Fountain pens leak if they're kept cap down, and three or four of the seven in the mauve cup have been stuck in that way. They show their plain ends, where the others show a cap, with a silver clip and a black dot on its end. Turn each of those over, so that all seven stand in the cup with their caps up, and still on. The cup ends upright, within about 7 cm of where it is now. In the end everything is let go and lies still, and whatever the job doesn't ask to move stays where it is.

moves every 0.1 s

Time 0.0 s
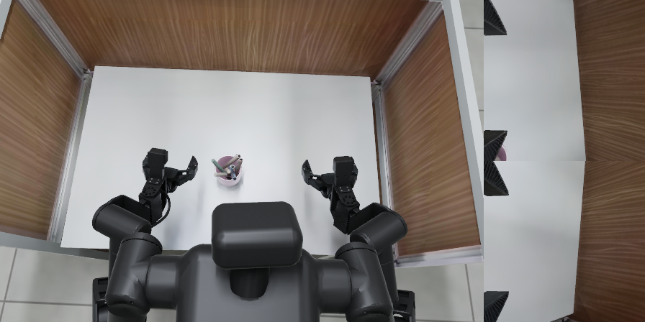C572 R566768341493559580600500509108e591750219 L452768345513560579599500484108e425755226

L507503496499503498500
L513507491498505496500
L520512485496508494495
L526516480494511493495e474485489
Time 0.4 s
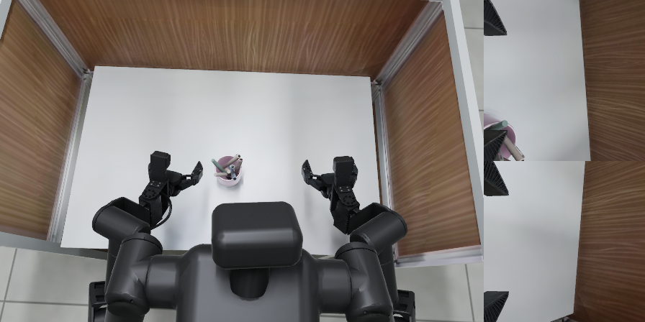C572 R566768341493559580600500509108e591750219 L459771340525561575596492474107e423753223

L521513483495509494500e471484493
L515514485494508495480
L517512486494509494482
L515511488496509494485e480488499
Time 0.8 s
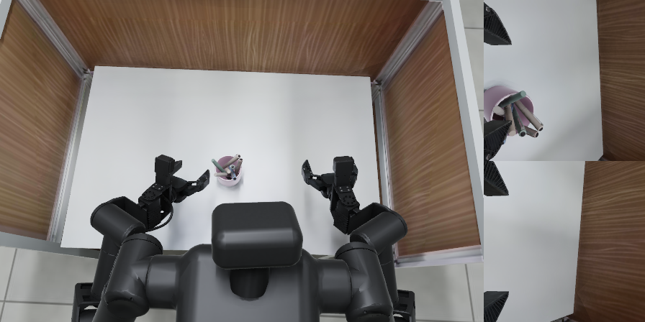C572 R566768341493559580600500509108e591750219 L467775335540563566591481463089e414748222

L509507492498505496494e481488498
L508508491496505497482
L510506492496506496483
L507505495497506496486
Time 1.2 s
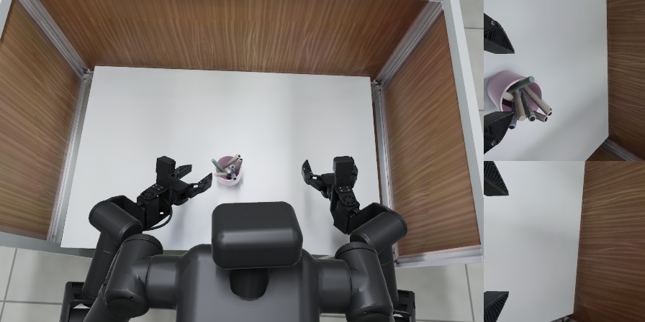C572 R566768341493559580600500509108e591750219 L471778331549563560586474457072e409745222

L505504496498505497494e488493504
L504503497499504498500
L505504496498503498500
L504503497498502498500
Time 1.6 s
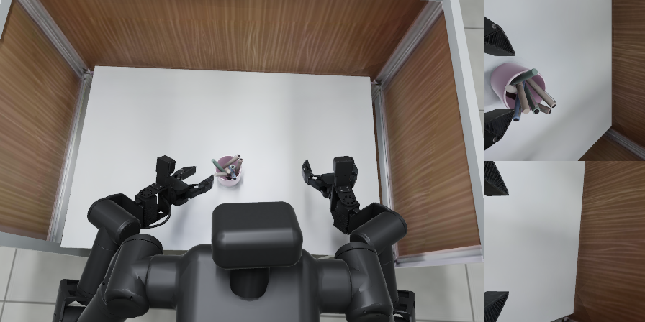C572 R566768341493559580600500509108e591750219 L473779330555563556583470453069e406743223

L504502497498504497491
L504502497497506496491
L502502499498504497493
hold
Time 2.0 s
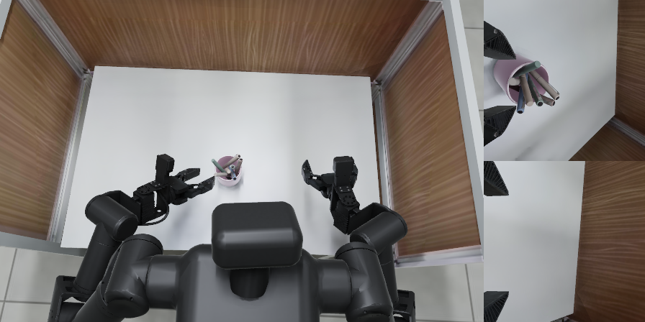C572 R566768341493559580600500509108e591750219 L475779328560562550579465449061e404742225

Le495497502
Le495497501
hold
hold
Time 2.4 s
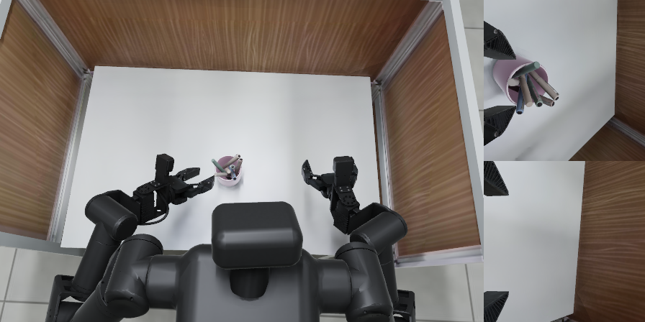C572 R566768341493559580600500509108e591750219 L475779329560562550578465449060e403742225

hold
R497500502499500502500 L503505501500500500478
R494499503499499504500 L506509503500500501478
R490497508498499509492e504503514 L512516505500500501470
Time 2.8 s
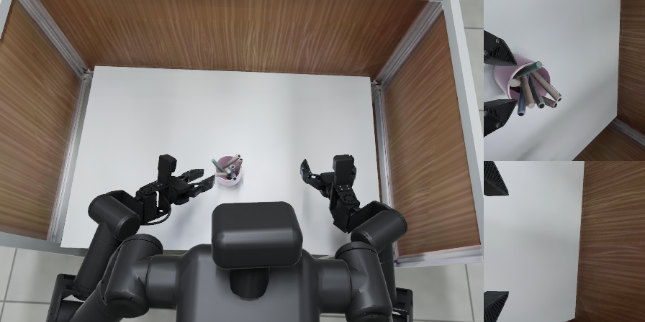C572 R563768342488560579599506511108e590752222 L476782329560562550579466449041e403743226

R486497509497498512492e506504520 L516520508501500501481
R489496513497499512490 L517519507500501500489
R487496512497499512493 L514516507
R486495513497499513492e510500518 L509510507
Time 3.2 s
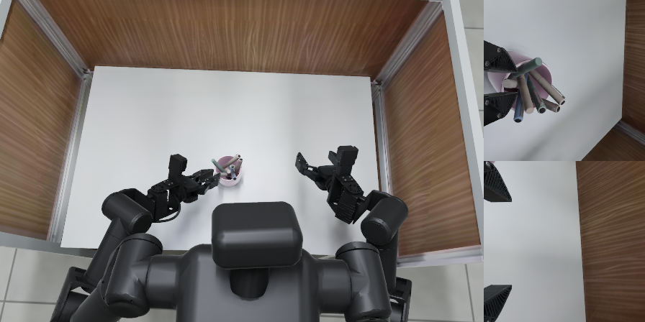C572 R557767345475561576596524513097e590754229 L481790332559563550579466449027e405745229

R486496512497498513495e519495515 L507506504
R487500510496497512492 L504502504501500500479
R484499510496497513494 L502500503501499500479
R485497511496498513492 L501499502500500500485
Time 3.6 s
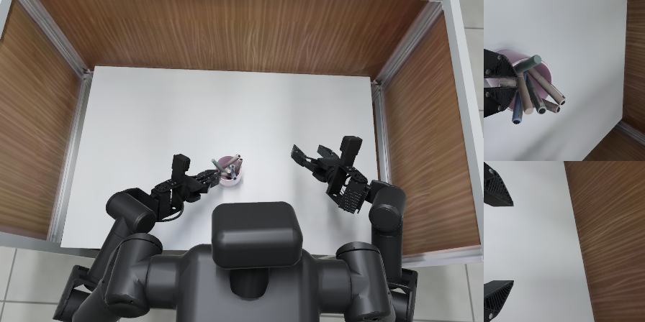C572 R550766349461558571589542515089e594754235 L483791333559563550579466449012e406746230

R485497510496498513494e504500513 L501499501500500500494
R485497510496498513492e504499512 L498496500500500500494
R485498509496498513495 L496493499500500500494
R485498510497498513492 L490485497
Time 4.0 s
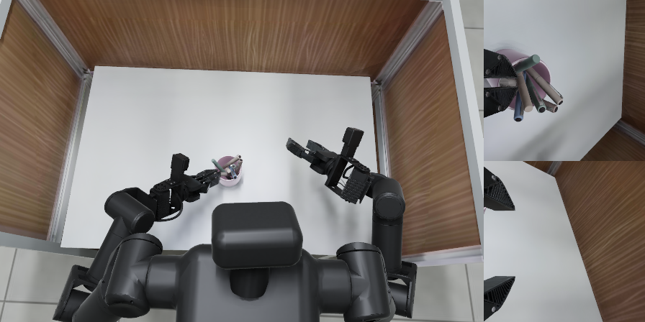C572 R544764353448553567579559514081e594754240 L482789332560563550579466449012e406746230

R485498510496498513495 L486479494
R485498509496498513492 L481473493
R486497509497498513494 L479470492
R490498505498498508500 L485480496
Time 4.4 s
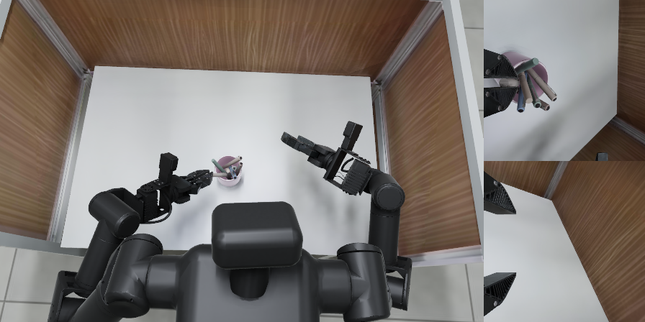C572 R538764356437546563567573514073e592755244 L476779329560563550579466449012e403743227

R491499506497499508495 L484480497
R488498507497498511500 L483475492
R492499505498499508500 L485480497
R492498505497499508494e503499506 L485480497501499500490e487486495
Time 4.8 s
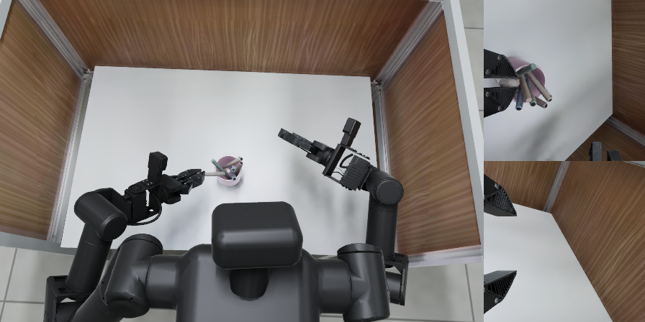C572 R535763358431540560558581512069e591756247 L471771327560562550579465449012e402741226

R488497506496498512495e502499508 L484475494e483481493
R487500507496497513492 L486476502503499497490
R487499508496497513495 L495480509505499494490
R487498507496497513500 L507487517507499489490
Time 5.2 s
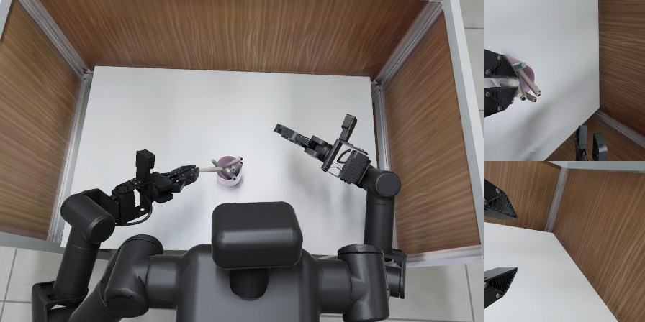C572 R530762361422530555542590510062e591756251 L468762329564555554576463447012e400738224

R487498507496498513500 L514492523508499485490
R488498507496498513500 L520497522508500483490
R488498507496497514500e500499510 L520498522508500483490
R489498506496497514500e502498510 L520499522508499483490
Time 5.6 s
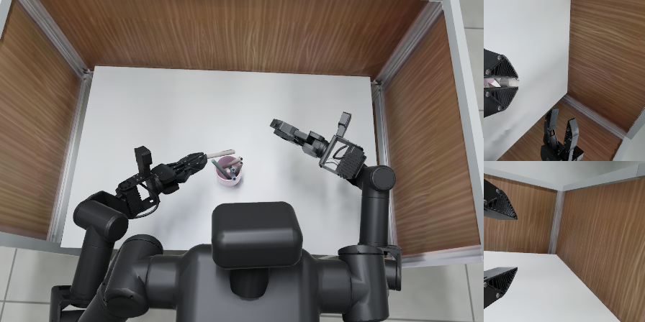C572 R525760363416516551523597506061e589756255 L475759338574532560567453442012e407743222

R490500505496498512500 L519498523508499483490
R491499505496498512500 L519498521508500482490
R492498505496498513500 L516498520508500483490
R495500503497498508500 L510500513505499490490
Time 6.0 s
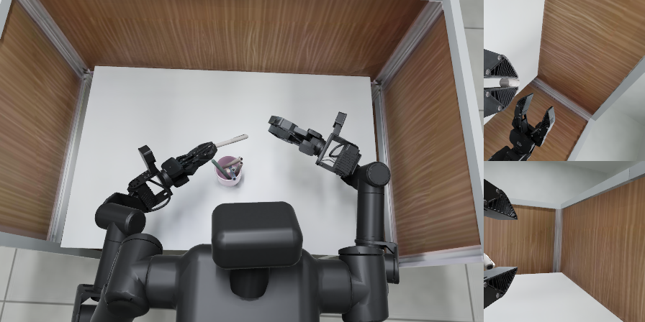C572 R522760365413505548506600502061e588756258 L481759346578508562556446437012e416750224

R496501502498499505500e504497504 L509500511505499491490
R497499501499499505500e506497503 L509498512506500489490
R499502500499499503500 L509501512505500489490
R499501500 L504499508503499494490
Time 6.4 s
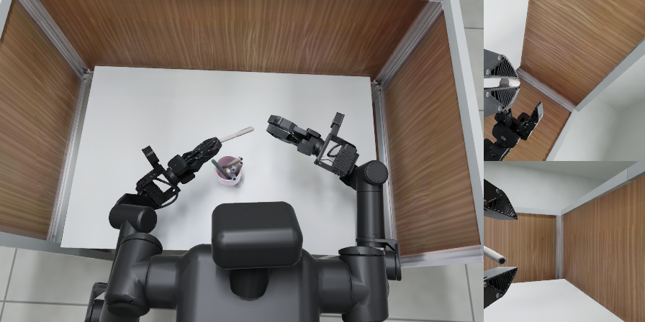C572 R521760365412500547500600500061e589755260 L485759350578494563549443434012e422754226

L504499506503499494490
L504498506504500493490e503504507
L505501507503500493490e501503509
L504500506503500494490
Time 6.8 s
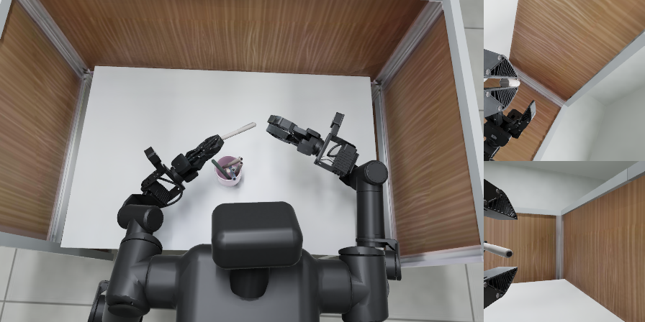C572 R521760365412500547500600500061e589755260 L486759352576484562544442431012e424755228

L504500505503500494490
Re506497500 L504500506504500493490
Re506497500 L503500506504499492490e504504510
L502500504502499495490e499502507
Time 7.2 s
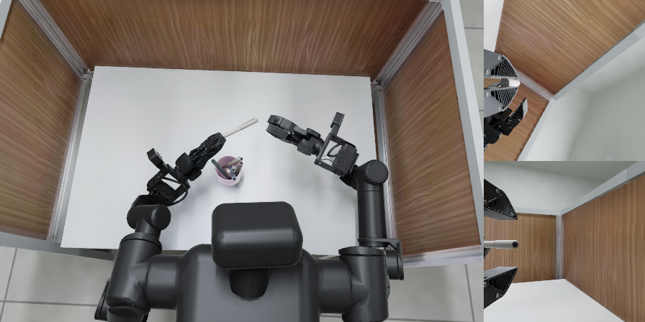C572 R521760365412500547500600500061e591755260 L487759354574474562539442429012e427757231

L502501501
hold
hold
hold
hold
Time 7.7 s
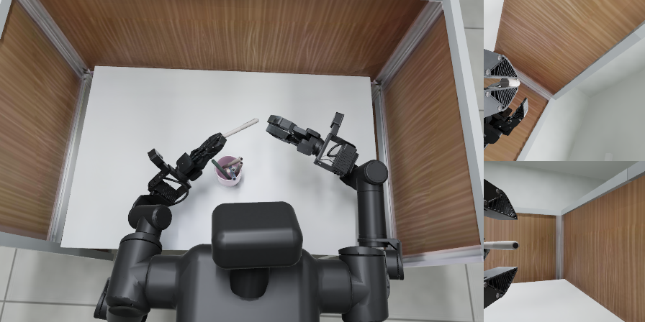C572 R521760365412500547500600500061e590755260 L488759354574473562539442429012e427757231

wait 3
R496499502500500500494
R492499503500500500494
R483497504500500500486
R478497505500500500489 Le490498503
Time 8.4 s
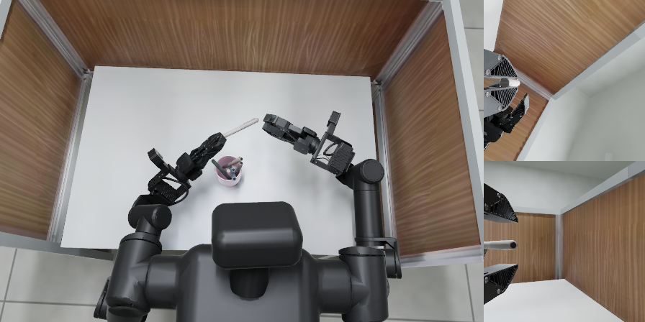C572 R517759367412501548501600500052e589755260 L487758354574473562539442429012e426757231

R477497504500499500484 Le489497503
R480498504500499500488
R485498503501500500483
R490499502500500500488e503499501
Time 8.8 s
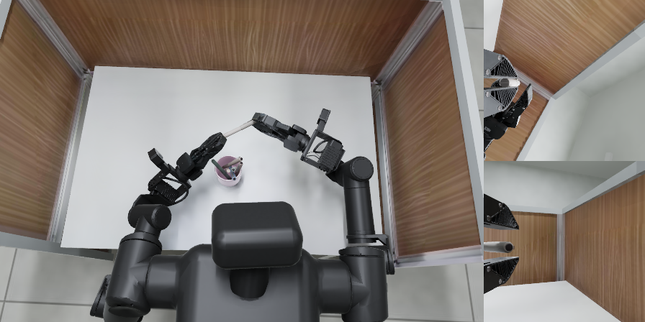C572 R510759368412500547500600500034e585756262 L488758354574473562539442429012e424756232

R495499501500500501470e508497501
R498501500500500500475
R498501500500500499483 Le491498503
R499500500500500499493 Le491498503
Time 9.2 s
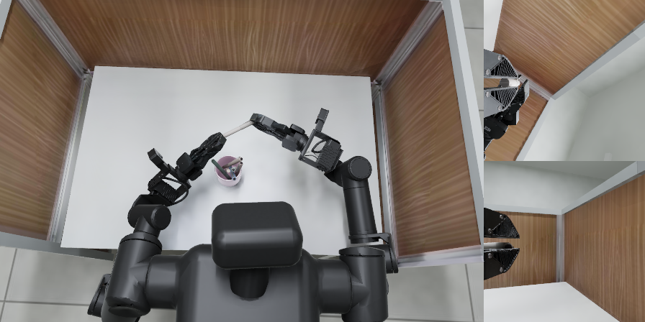C572 R509759368412500547500600500014e587755262 L487758354574473562539442429012e423756232

R499500500500500500493 L500501500501500500524
R499500500500500500493 L500500500500500500524
R498500499501499499490e507497502 L494501496500500499528
R498500499503499497490e509496503 L487501491500500499515
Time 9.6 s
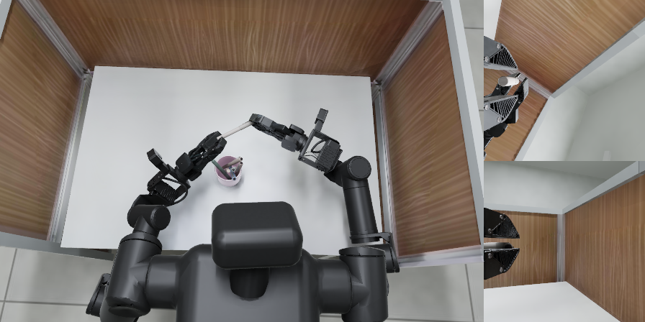C572 R508759368412501547501600501014e588755263 L486758353574472561538442428037e422755232

R496497498506497493490 L480504490496500498515
R493495497508496490490 L477502491494500496510
R492493496511495487490 L484499499491500493513
R491493495512495486490 L491498507488500490509
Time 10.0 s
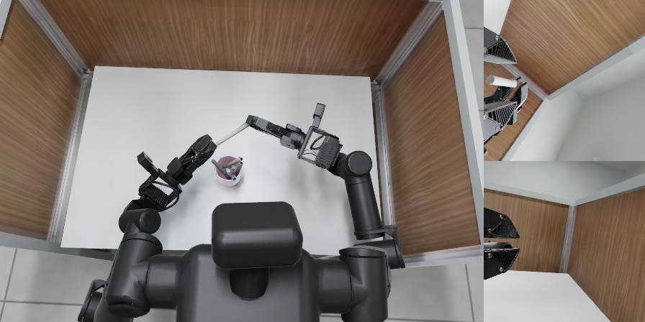C572 R506758367410509542516598513014e591753265 L480758352572473564532431435052e418753229

R490492495512495485490 L494495510487500489509
R490492495512495485490 L494493511488500490506
R490492495512494485490 L495494509491500492500
R490493494512494485490 L496495507493500494500
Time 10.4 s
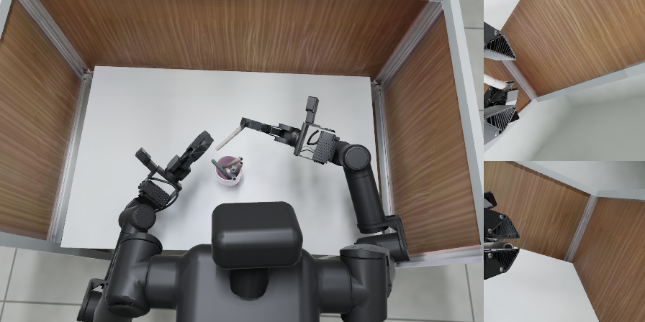C572 R502756364410522538535589530014e593751269 L478756355568474569522418448059e418753230

R490493495513495486490 L497498504496500497500
R490493494513495486490 L498499502
R490494494512494485490
R490493495512494485490
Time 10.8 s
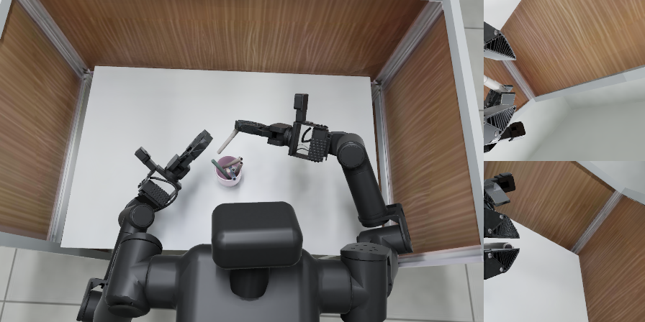C572 R498755362414535536549573547014e595748274 L478756356568475569520416449059e417753230

R490493495513495485490
R490494494513495485490
R490495494512494486490
R492495496510495488490
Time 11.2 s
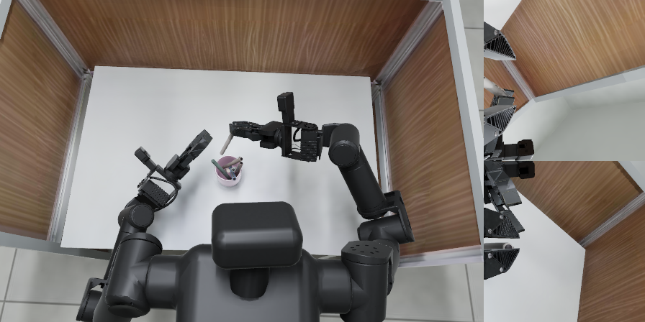C572 R495754360419545537558555560014e595745279 L477756356568475569520416449059e417753230

R495495498508497491490
R495496498507497492490
R495497498507497491490
R494497498508496491490
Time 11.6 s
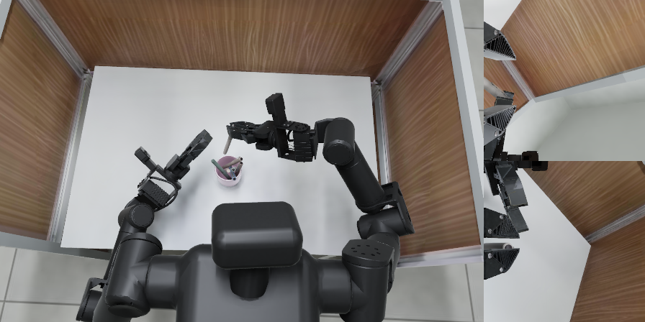C572 R493753359424553538562539568014e594742284 L477756356568475569520416449059e417753230

R495496498506497495490
R496497498505498495490
R497498498505498493490
R497497499504498496490
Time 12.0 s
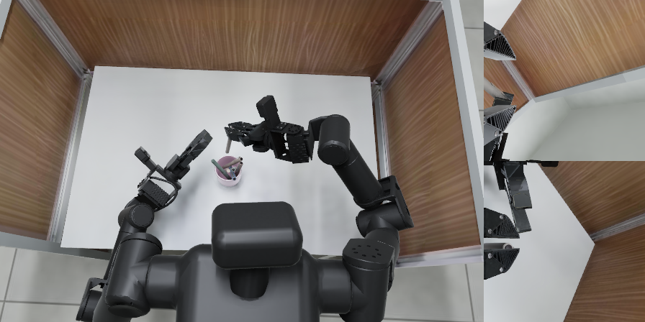C572 R492753358428557539563529572014e593741287 L477756356568475569520416449059e417753230

R498496500e503496503
hold
hold
hold
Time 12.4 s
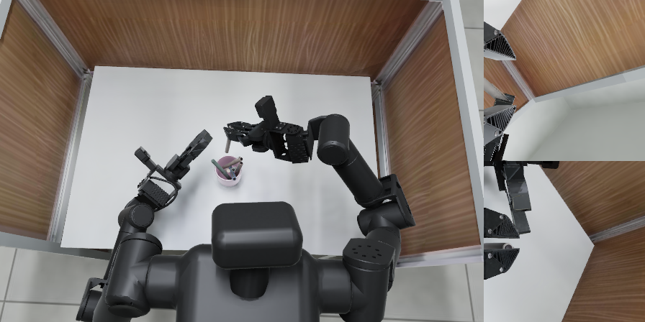C572 R492752358428557539562528573014e594740288 L477756356568475569520416449059e417753230

hold
R499504500
R498508498
R496521493
R495530491
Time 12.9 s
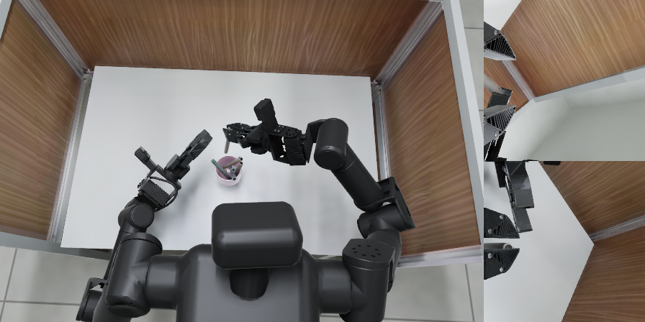C572 R491757358428556541562527573014e594742285 L477756356568475569520416449059e417753230

R495536487
R494537487
R494537488
R494537487
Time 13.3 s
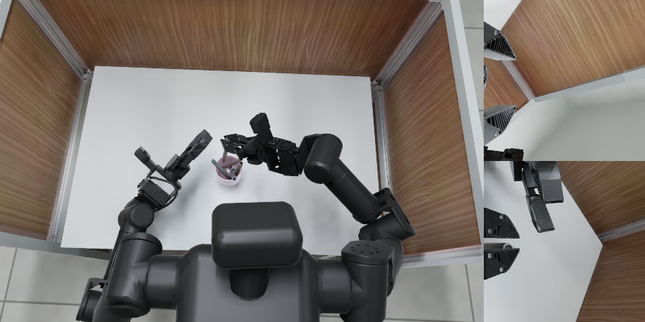C572 R488770354428556541562527574014e595745278 L477756356568475569520416449059e417753230

R495537488
R495536488
R496531490
R497526491
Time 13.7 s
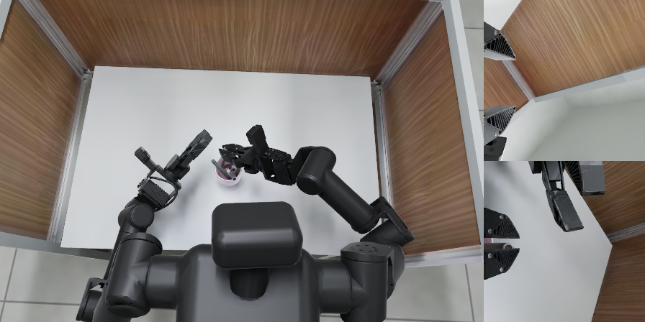C572 R486781351427556540562527574014e596748273 L477756356568475569520416449059e417753230

R498520494
R499516495
R500509497499500501515
R500505498499500501515
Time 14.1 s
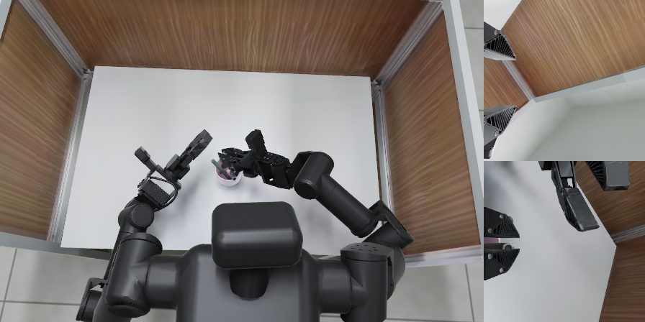C572 R486786350427556540562528573019e596748271 L477756356568475569520416449059e417753230

R501503499499501500513
R501503499500500499506
R503496500
R504489500
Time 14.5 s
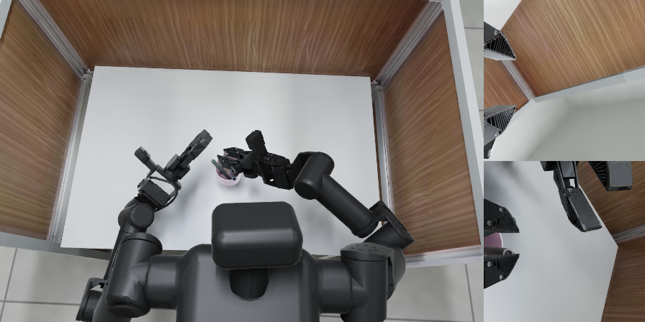C572 R486786349427556539562529573028e596748271 L477756356568475569520416449059e417753230

R509479499501502499500
R512474495503503498500
R511478484506504495509
R510485474508506492509
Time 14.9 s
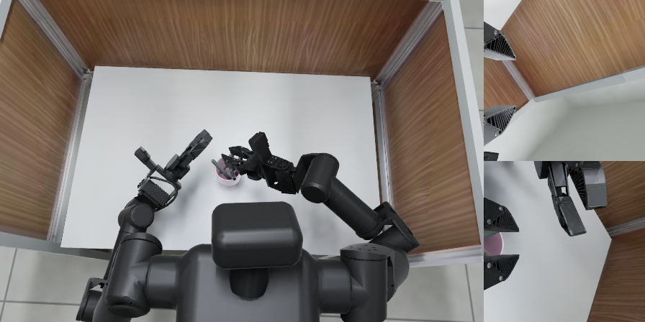C572 R491777346433558547567520571032e598748269 L477756356568475569520416449059e417753230

R505491468509506492516e496512472
R502495471508506493512e493512473
R500496475506505495508
R499498485503502498500
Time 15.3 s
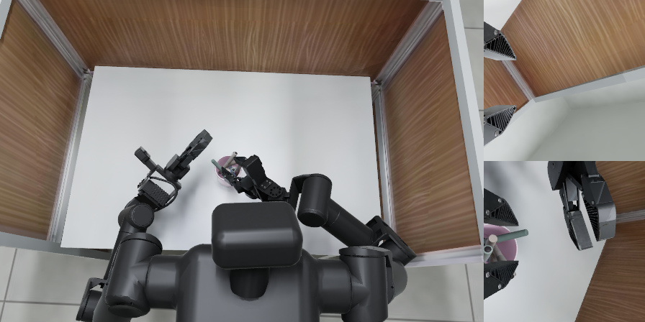C572 R492775336443558558574506567046e597751260 L477756356568475569520416449059e417753230

R499499488503502497511
R502499490504504496511
R499498486504503497508
R500499488503502497500
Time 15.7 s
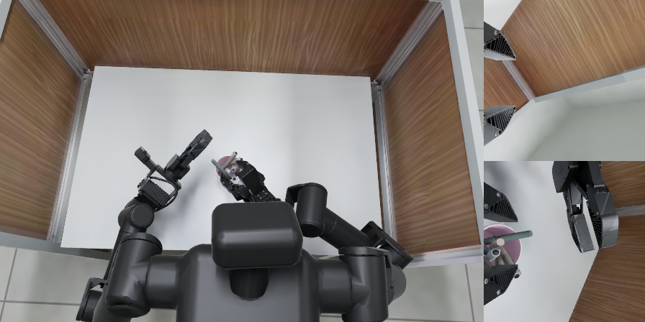C572 R493774333448557564577499563056e596753257 L477756356568475569520416449059e417753230

R499500490502501497500
R499499493502502498500
R500499493503503497505
R500499492504503496505
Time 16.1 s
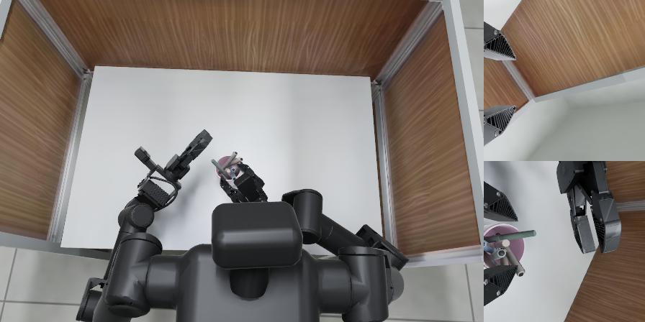C572 R494773331454556569580492560058e594754255 L477756356568475569520416449059e417753230

R498499492503502497500
R498500494
R499500497
hold
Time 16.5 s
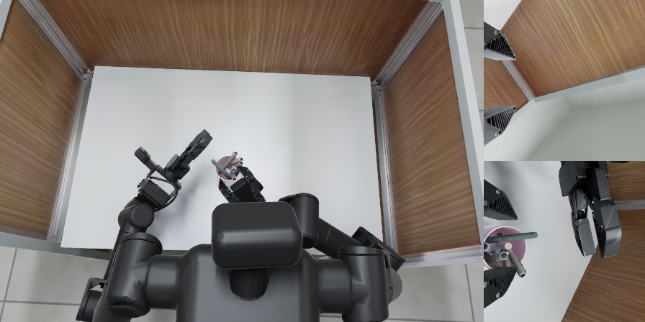C572 R493773329456556570580489559060e592755254 L477756356568475569520416449059e417753230

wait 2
L500503498499501503500
L499506496499502506500
L498511492497504512500
L497516489495506516500
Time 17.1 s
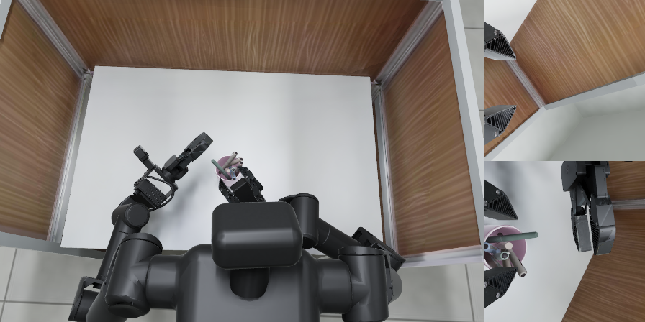C572 R494773329456556570580489559060e592755254 L477759355571483568526417451059e413751230

L496516488495507518500
L496517489495507518500
L496515489496507517500
L496515489496507517500
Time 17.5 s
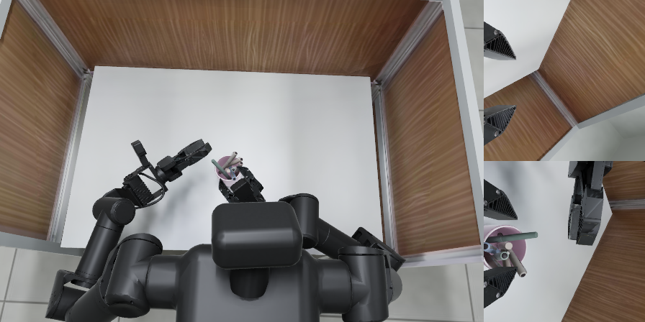C572 R494773329456556570580489559060e592755254 L475766350580509560544423453059e401743233

L497514490495507518500
L497513490495507518500
L498510492496508518500
L498509493496507516500
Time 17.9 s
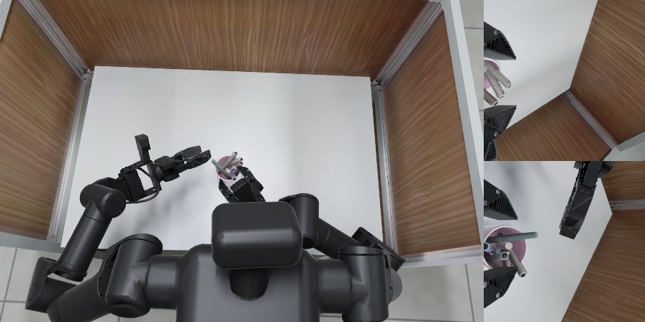C572 R494773329456556570580489559060e592755254 L474773346580533551558433453059e393736238

L499504496498505510500e493494511
L499504496498504509500
L499504497498504510500
L499503497498505511500
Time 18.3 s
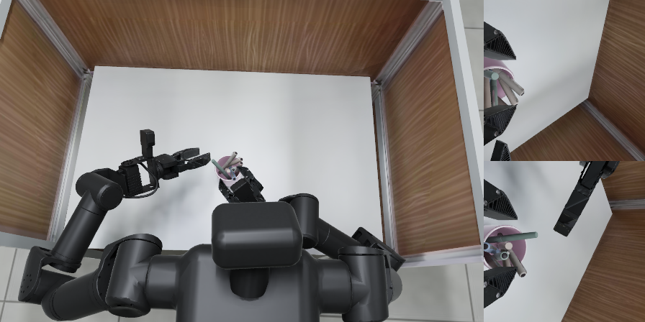C572 R494773329456556570580489559060e592755254 L473775345576547544564440452059e389733243

L500502498498503507500
L500502498498504508500
L500505496497505512500
L500502498498505511500
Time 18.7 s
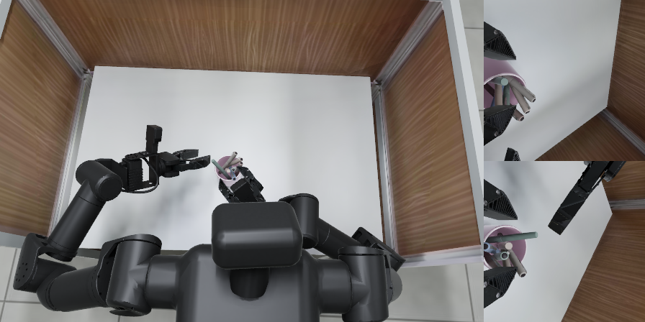C572 R494773329456556570580489559060e592755254 L472777344572557539569447451059e387731249

L501500499498504509500
L500501499498504508500
L500500500499502505500
hold
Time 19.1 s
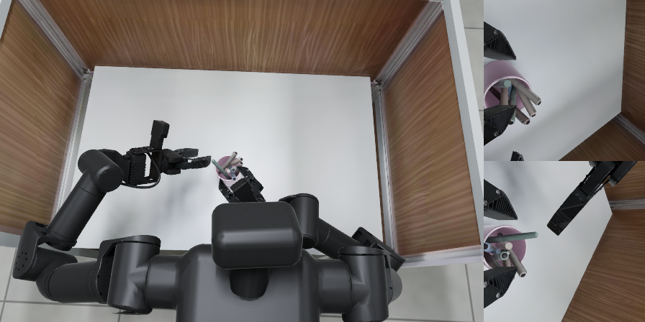C572 R494773329456556570580489559060e592755254 L472777343567566535572453449059e386729256

hold
hold
hold
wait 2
R501499502499500502500 L504504499500501500479
